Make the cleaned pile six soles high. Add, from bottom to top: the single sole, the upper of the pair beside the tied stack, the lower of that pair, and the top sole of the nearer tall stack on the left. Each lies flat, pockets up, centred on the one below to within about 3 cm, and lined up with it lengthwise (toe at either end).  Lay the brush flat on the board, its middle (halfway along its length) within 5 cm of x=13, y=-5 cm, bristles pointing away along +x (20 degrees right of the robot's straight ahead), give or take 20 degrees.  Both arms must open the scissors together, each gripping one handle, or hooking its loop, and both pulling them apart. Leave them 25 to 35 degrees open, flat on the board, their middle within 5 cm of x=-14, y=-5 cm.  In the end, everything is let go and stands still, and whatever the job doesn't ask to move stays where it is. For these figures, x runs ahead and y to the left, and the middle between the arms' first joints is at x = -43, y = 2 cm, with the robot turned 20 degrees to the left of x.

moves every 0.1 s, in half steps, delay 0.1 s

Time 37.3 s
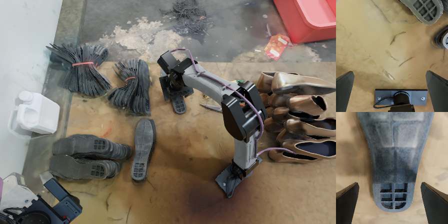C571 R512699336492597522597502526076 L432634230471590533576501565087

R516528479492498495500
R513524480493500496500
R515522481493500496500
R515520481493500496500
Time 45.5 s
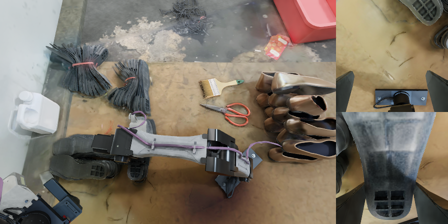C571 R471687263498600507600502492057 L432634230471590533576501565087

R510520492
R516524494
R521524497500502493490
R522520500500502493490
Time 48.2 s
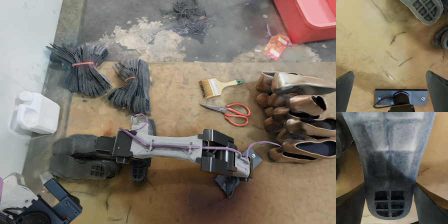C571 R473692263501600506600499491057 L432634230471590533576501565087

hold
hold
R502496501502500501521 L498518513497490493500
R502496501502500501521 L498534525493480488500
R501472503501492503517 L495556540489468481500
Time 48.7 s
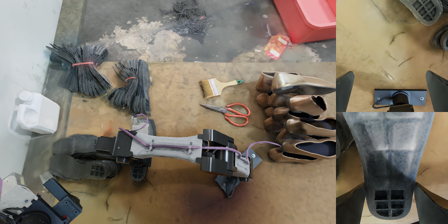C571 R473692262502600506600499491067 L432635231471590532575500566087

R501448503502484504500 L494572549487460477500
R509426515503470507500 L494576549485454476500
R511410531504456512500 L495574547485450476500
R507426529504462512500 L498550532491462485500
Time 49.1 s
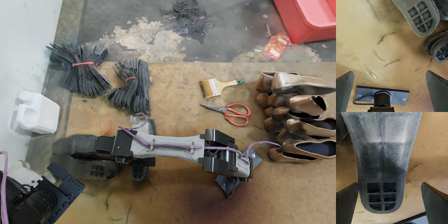C571 R476688263504600505600497498076 L431645238478595521562497578087

R522450543504464512495 L497544529492466487494
R538476551503462509495 L497540529493468488494
R557488559504460505500 L497546534490468486500
R562496562503458502500 L496548538490468486500
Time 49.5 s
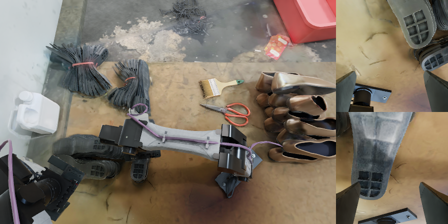C571 R481681269498600506599501513072 L431652243484598513548497588082

R566500560503456502500 L495544540492468487500
R566502560503456502500 L495538540493468488500
R545498541502464501500 L497522527496476492500
R543496540501464503495 L499524528494476491500
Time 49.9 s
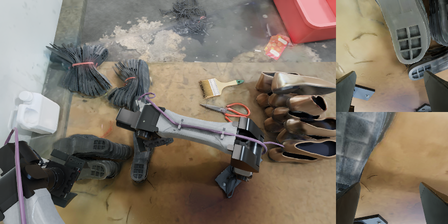C571 R491682279496600507596502529072 L430661248490599505534498594082

R548500544502462504495 L500528533494476491500
R562502555501460503500 L500538540493472488500
R541496539499466504500 L503530528495480489500
R540498538499464504500 L502524526497480491495
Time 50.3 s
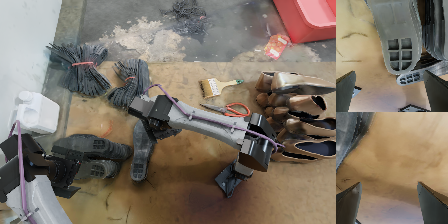C571 R500682287495600508591501541068 L429666253495600501523501597082

R545502541499462504500 L503520528497480491495
R560504551499458504500 L502526533496478488500
R541500536499466504500 L504524527497484491500
R541498536499464504495 L507514519499490494500
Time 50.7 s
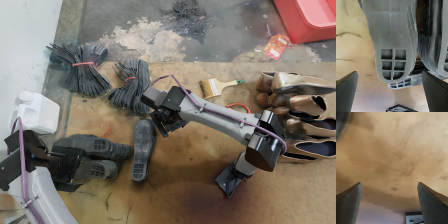C571 R508683295494600508585501553068 L428670255499600497513503599077

R545502541498462506495 L507500514
R556504553498458506500 L507496512
R538500537498466506500 L505496511
R536500536498462506500 L505498511
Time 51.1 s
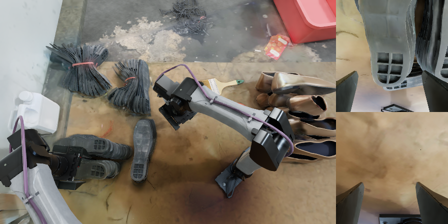C571 R517684303492599507577502564063 L429671256500600496510504599077

R542502542498460506500 L505498511
R554504552500458507500 L505498511
R535502537500464507500 L506498509
R535502535500462507495 L506498509
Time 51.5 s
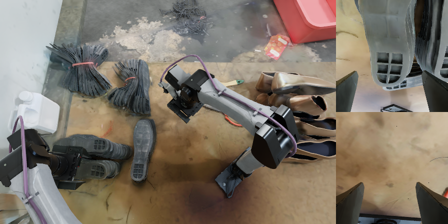C571 R525685310491599505568502573063 L428671256500600496510504599077

R539502542500460507495 L506498509
R553504554500458507500 L506498509
R534504539500466507500 L506498509
R532506538500462507500 L506498509
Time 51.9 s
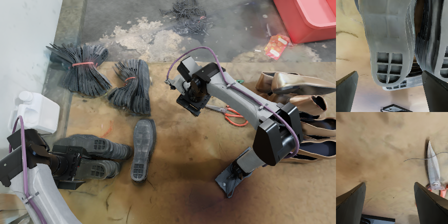C571 R533685317490599504557502582059 L428671256500600496510504599077

R537508546499460509500 L506498509
R551510557499458509500 L506500509
R531510544498464506500 L504502505
R527512546498462506495 L502504504
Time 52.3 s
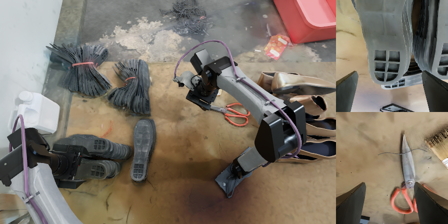C571 R542686324488599503546503589059 L429670257500600497510503599077

R530510556499460509495
R545508570499458509500
R527504554500466507500
R525506553502462508500
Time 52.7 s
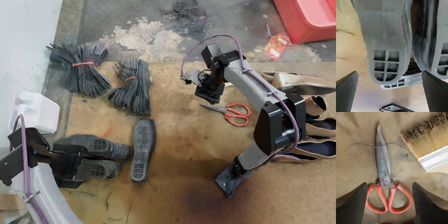C571 R550687331487599502533503594055 L429671257500600497510503599077

R532506557501460510500
R546508568499458509500
R531508551499466509500
R527512554502464508495
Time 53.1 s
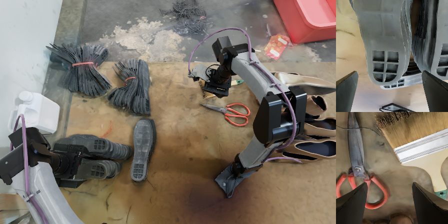C571 R558688339486599500519503598055 L429671257501600497510503599077

R529512555501464510495
R535514559501464510500
R522514543499470509500
R514514538499472509500
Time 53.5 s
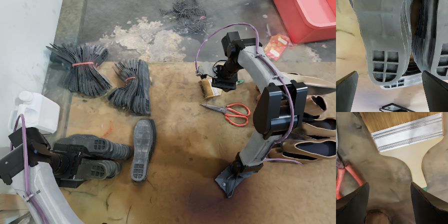C571 R565689345486599498506503600050 L429671257501600497510503599077

R507516536501474510500
R512518537501478510500
R509516530500482507500
R503514528500484507500
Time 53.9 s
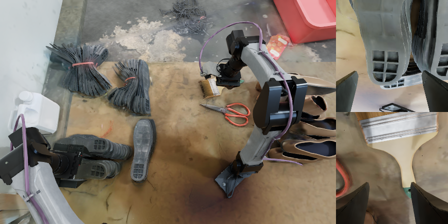C571 R568691349485599497497503600050 L429671257501600497510503599077

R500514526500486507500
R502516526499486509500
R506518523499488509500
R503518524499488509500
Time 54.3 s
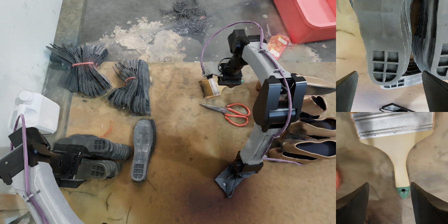C571 R570692351485599497492502600050 L429671257501600497510503599077

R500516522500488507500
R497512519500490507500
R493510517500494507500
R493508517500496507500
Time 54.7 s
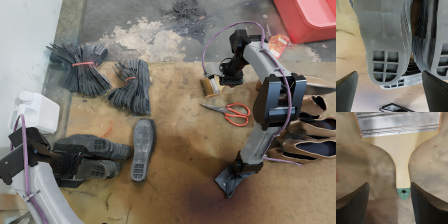C571 R571693352485599496489502599050 L429671257501600497510503599077

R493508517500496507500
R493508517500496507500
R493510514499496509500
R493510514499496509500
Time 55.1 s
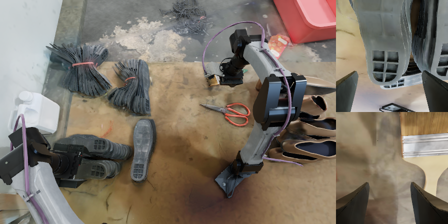C571 R571693352485599496488502599050 L429671257501600497510503599077

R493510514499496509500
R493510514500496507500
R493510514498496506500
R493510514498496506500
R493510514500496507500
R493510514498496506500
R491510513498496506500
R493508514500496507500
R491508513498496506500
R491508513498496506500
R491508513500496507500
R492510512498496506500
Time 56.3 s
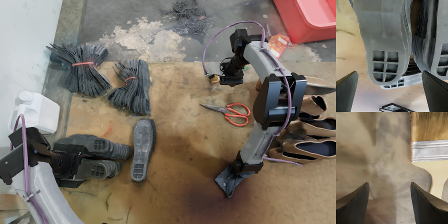C571 R571693352485599496488502599050 L429671257501600497510503599077

R492510512497496508500
R492510512497496508500
R492510512498496506500
R492510512498496506500
R492510512498498506500
R492510512498498506500
R501510532498496506500 L509508494505504492500
R510510554497494508500 L517516489511510483500
R522512576500492507500 L518528483508510484500
R526516584500490507500 L513526484509508489500
R524514580500490507500 L505518484508504496500
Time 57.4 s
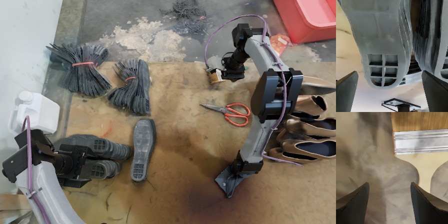C571 R574693360485599496488502599050 L432676257508600498513501599077

R513514564500490507500 L505504484507502500500
R510524550500490507500 L502500487506502502500
R509532542500492507500 L499500487507502504500
R510538535498492506500 L498502489507502504500
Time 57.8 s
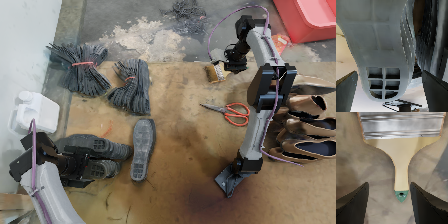C571 R578694369485599496485502599050 L433681257511599499514500599077

R507536526497494508500 L499500487
R502534516497494508500 L499492487
R499532509498494506500 L499486487
R497532508498496506500 L496482488505500503500
